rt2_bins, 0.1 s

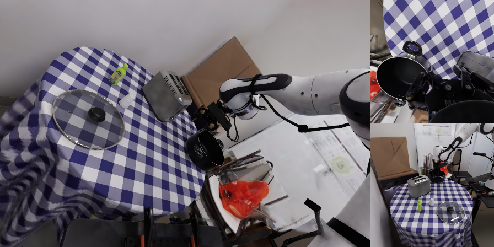R 617 -166 152, 1 -1 -100, 63 78 0, 66. Camera 69 424 512, 64 -62 -45, -14 -67 73

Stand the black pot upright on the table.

0 135 111 130 128 128 122 65
